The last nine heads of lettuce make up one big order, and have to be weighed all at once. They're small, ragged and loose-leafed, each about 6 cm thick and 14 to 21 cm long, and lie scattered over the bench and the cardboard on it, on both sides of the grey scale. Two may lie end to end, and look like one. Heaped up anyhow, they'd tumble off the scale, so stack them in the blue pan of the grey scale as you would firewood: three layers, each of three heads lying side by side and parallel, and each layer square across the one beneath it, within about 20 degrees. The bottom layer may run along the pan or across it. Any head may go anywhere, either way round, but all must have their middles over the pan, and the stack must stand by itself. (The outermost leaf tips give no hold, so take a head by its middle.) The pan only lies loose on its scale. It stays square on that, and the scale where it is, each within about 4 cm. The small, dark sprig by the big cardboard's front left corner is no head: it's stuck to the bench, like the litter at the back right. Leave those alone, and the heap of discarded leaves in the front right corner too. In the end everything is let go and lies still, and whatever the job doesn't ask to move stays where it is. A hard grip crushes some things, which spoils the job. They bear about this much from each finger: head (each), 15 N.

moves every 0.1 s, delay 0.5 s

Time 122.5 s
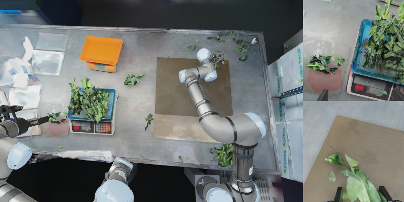C575 R609780386548587512524500403053 L349691277494593537599500516087

R437419487
R411383477
R423396480
R423393472
R438411473
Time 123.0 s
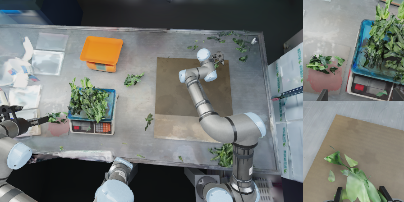C575 R608780385548587511524499403053 L349691277494593537599500516087

R456434479
R471455486
R484473493
R491484497
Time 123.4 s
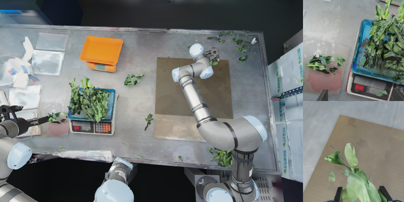C575 R592760380548587511524499403053 L349691277494593537599500516087

R495490500
R497493501
R498494501
R499496501
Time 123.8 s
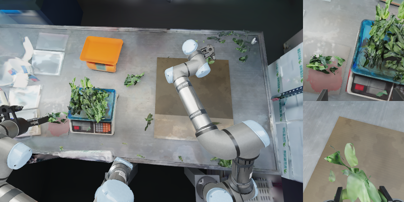C575 R580743374549587511524499403053 L349691277494593537599500516087

R500498501
hold
hold
hold
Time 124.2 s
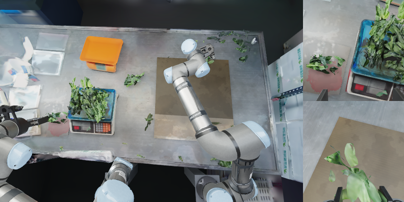C575 R579741374548587512524499403053 L349691277494593537599500516087

hold
hold
hold
hold
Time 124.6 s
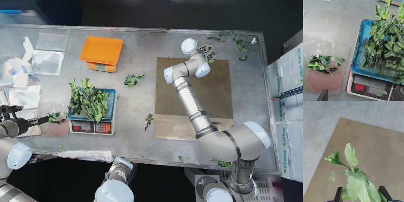C575 R579740374548587512524500403053 L349691277494593537599500516087

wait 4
R497501500499499500500
R490500501499497500500
R478499504498493501500
R462498507497487503500
R444497509496481504500
R428496511494476506500
R412495511493470507500
R397493510493465507500
R382492508492460508500
R369490505492455508500
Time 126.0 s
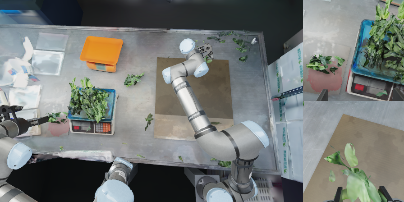C575 R575741375547587513529499404053 L349691277494593537599500516087

R396492502494465506500
R388490498495462506500
R379488492495458507500
R361486486495451507500
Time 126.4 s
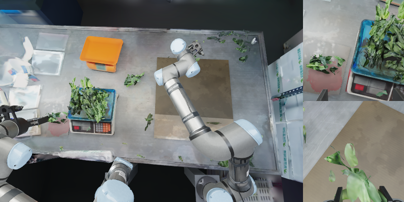C575 R555740376539590518551495414053 L349691277494593537599500516087

R387488487496460506500
R377486480497456506500
R368483473498452506500
R394486477499462505500
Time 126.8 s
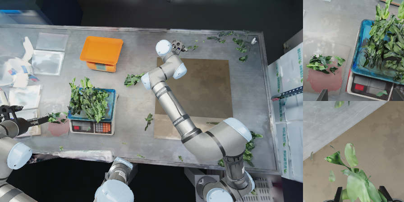C575 R528738376527594523576494435053 L349691277494593537599500516087

R380483468499456505500
R371480459500452506500
R396483465500461505500
R384480456501456506500
